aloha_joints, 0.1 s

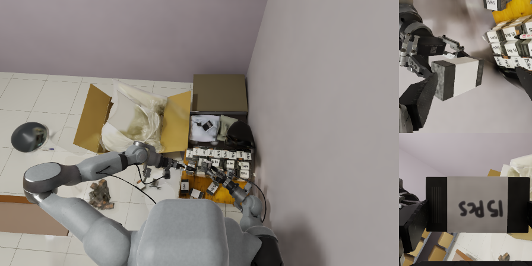R joints -91 88 41 107 41 -36 -51, 365 -54 390, 65 76 -2, 39 -35 -85, 87. L joints -27 -32 93 -107 63 -28 -21, 350 22 402, -3 -85 -53, 40 48 -78, 78. Camera 47 -34 1469, 43 2 -90, 1 -100 -1
[-0.466, -0.560, 1.632, -1.865, 1.107, -0.486, -0.360, 0.77, -1.587, 1.537, 0.715, 1.865, 0.715, -0.633, -0.885, 0.87]

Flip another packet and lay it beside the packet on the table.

[-0.458, -0.590, 1.654, -1.861, 1.061, -0.496, -0.244, 0.78, -1.587, 1.537, 0.715, 1.865, 0.715, -0.633, -0.885, 0.70]
